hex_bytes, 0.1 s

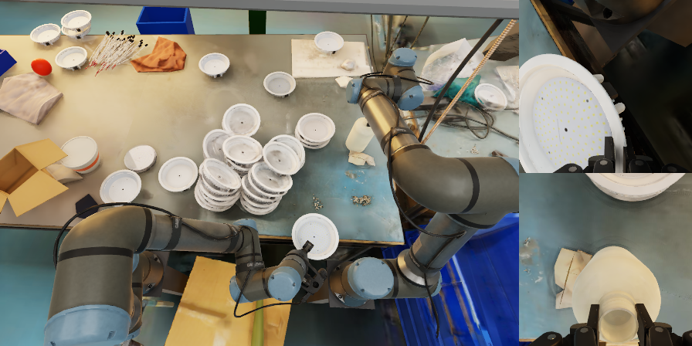R 461 888 703, 0 100 0, 5 0 100, 34. L 162 974 185, 33 86 40, -55 52 -66, 10. Camera 1074, 1 89 46, 100 -1 0

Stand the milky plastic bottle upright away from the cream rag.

800800800800800800FFF8436F08D1802812819FE8
